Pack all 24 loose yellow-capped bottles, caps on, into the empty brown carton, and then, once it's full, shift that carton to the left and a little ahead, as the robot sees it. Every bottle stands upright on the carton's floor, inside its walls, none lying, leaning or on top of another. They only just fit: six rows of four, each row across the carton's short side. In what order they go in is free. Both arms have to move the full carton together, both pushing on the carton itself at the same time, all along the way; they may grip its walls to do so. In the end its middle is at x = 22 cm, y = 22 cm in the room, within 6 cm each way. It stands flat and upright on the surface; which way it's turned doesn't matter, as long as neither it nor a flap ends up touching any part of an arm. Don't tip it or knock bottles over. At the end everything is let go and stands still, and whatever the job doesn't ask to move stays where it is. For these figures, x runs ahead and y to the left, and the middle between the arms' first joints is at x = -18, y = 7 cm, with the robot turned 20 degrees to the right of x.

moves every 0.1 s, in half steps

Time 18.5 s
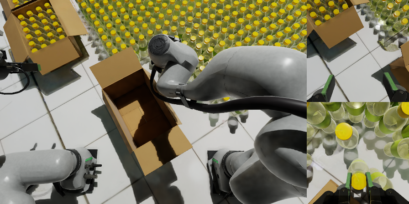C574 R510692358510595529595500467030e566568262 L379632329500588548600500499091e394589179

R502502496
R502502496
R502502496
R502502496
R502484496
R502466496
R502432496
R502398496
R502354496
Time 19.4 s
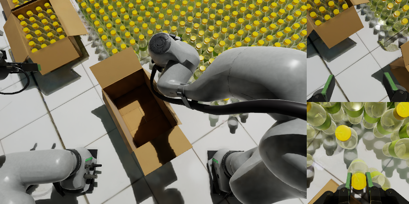C574 R510687358510595530594500466030e568566260 L379632329500588548600500499091e394589179

R498322496
R496352494
R493350492
R491348489
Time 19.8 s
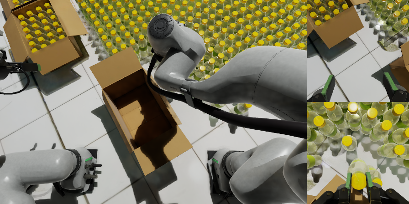C574 R511668358511595531594501466030e574563252 L379632329500588548600500499091e394589179

R481332487496496500490
R473316484496496500490
R473358484496494500490
R452368473494494500490
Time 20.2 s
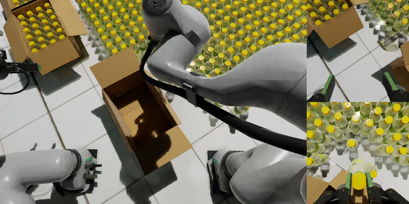C574 R509648358511594532594501465030e577562247 L379632329500588548600500499091e394589179

R432378462494494500490
R413400454492494499490
R403418452494496500490
R401450454494498502490
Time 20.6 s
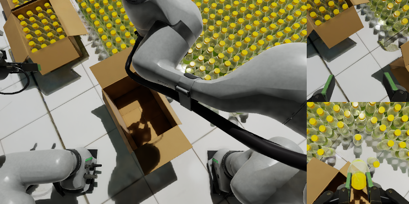C574 R499636352510594532595501467030e576562246 L379632329500588548600500499091e394589179

R401476456494500500490
R404494462494500500490
R414498466494500500490
R426496473
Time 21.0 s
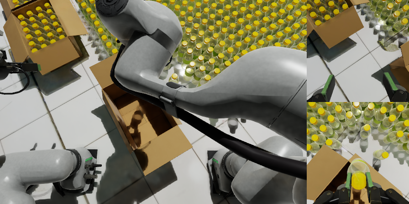C574 R487638346509595531595501468030e572563248 L379632329500588548600500499091e394589179

R439492478
R451488483
R459484485
R467482488
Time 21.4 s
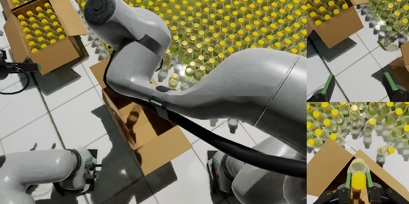C574 R481640343509595530595501468030e569564250 L379632329500588548600500499091e394589179

R471482490
R475484490
R477486491
R477488491
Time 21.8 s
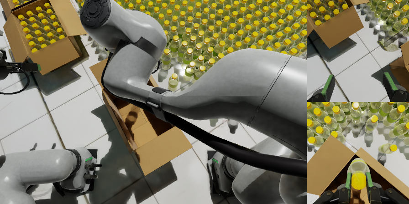C574 R478642342509595530595501468030e568564251 L379632329500588548600500499091e394589179

R478486493
R480482497
R484478499
R486474499
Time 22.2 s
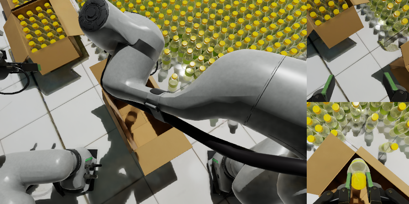C574 R478643341510595529595501467030e567564251 L379632329500588548600500499091e394589179

R486474499
R486472499
R488476499
R492484499
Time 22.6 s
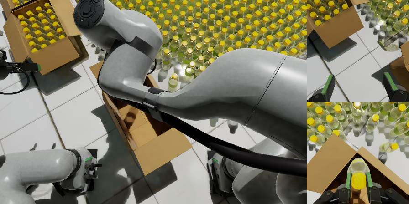C574 R476640341509595530595501467030e566565251 L379632329500588548600500499091e394589179

R496494500
hold
hold
hold
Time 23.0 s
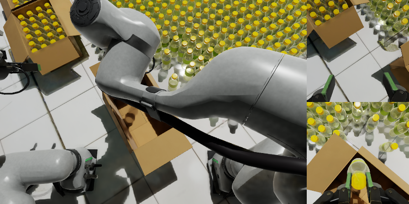C574 R476640341510595529594500467030e566565252 L379632329500588548600500499091e394589179

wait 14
R502512500
R502526502
R502548502
R500566504
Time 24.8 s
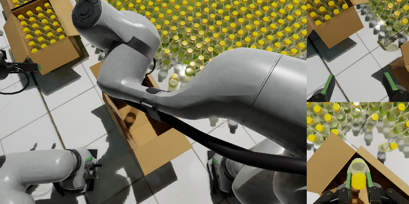C574 R476643341511595529595499468030e566565252 L379632329500588548600500499091e394589179

R497584510
R497598516
R497606518
R497610520502504504490
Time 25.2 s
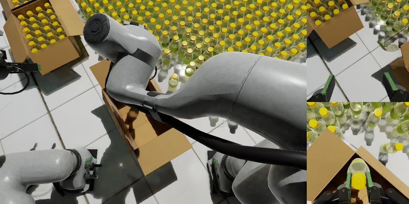C574 R477655342511595529595498470030e564566254 L379632329500588548600500499091e394589179

R495610516502504504490
R495608514502506504490
R495606510502506504490
R495604510502506504490
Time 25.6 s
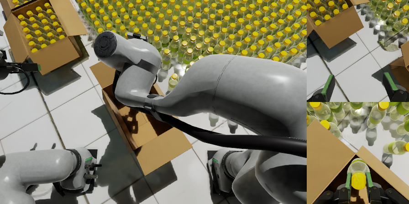C574 R477670342512595529595498469030e561568257 L379632329500588548600500499091e394589179

R495576510502504506490
R496570508502504506490
R496562508502504506490
R496556508502506504490
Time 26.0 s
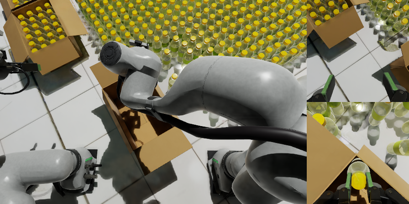C574 R477679342511595529595498470030e558569260 L379632329500588548600500499091e394589179

R496554508502506504490
R494548508502506504490
R494544508502504506490
R496536506502504506490
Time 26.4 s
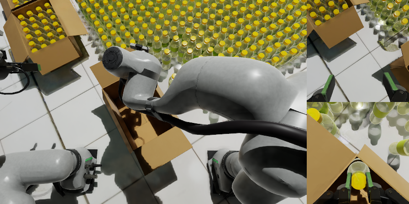C574 R477685343511595529595498470030e556570262 L379632329500588548600500499091e394589179

R496532506502504506490
R498530506502506504490
R496530506502506504490
R496526506502506504490
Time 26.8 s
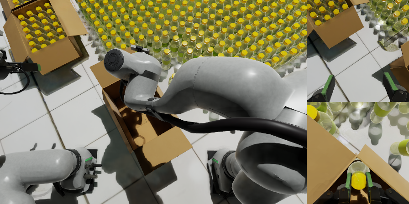C574 R477688343512595529595498469030e556571263 L379632329500588548600500499091e394589179

R496526506502506504490
R496524506502504506490
R496520506502504506490
R496518504500504504490
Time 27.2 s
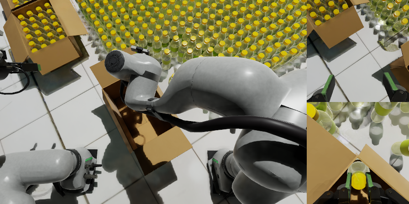C574 R477689343511595529595498470030e555571263 L379632329500588548600500499091e394589179

R498516504500506504490
R496514504500506504490
R496512504500506504490
R496512504502506504490
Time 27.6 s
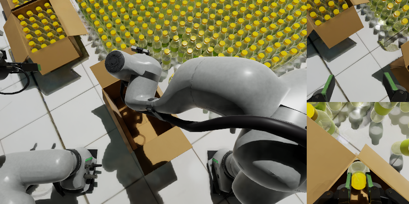C574 R477690343511595529595498469030e555572264 L379632329500588548600500499091e394589179

R496512504
R496508504
R500506502
R500504500
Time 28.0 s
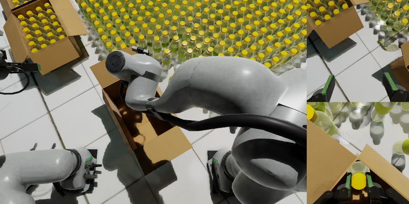C574 R476690343510595529594500467030e555572264 L379632329500588548600500499091e394589179

R500504500
R500504500
R500504500
R500504500
R500504500
R500504498
R500504498
R500504498
R500504498
R500504498
R500504498
R500504498498500500514
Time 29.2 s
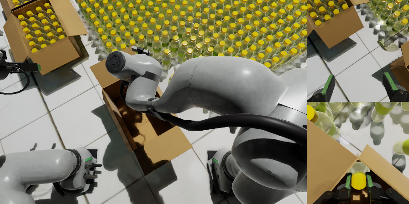C574 R476690344510595530594500467030e555572264 L379632329500588548600500499091e394589179

R500504498498500500505
R500504498498500500505
hold
R500494500
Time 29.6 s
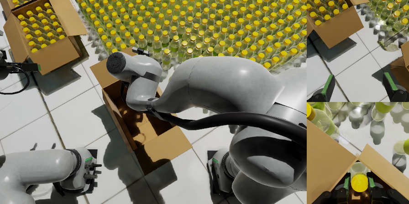C574 R476692343511595529594500467034e554572265 L379632329500588548600500499091e394589179

R500490500
R500488500
R500488500
R500488500
R500490500
R500476496
